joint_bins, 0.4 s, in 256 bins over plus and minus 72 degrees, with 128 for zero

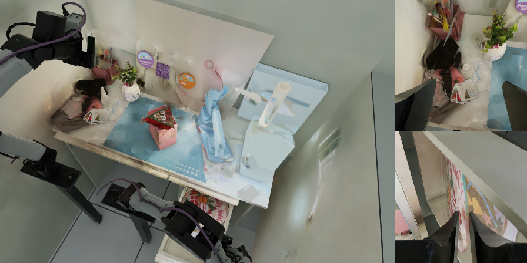R joints -106 141 76 -47 -55 -33, 41 -478 -63, 84 -2 -54, -54 -9 -84, 13. L joints -7 71 81 -46 -10 -7, 340 151 308, 81 7 -58, 8 -100 0, 87. Camera -215 -409 958, 54 10 -84, 33 -94 9

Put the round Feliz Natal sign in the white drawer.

129 110 98 176 141 153 72 128 128 128 128 128 128 255
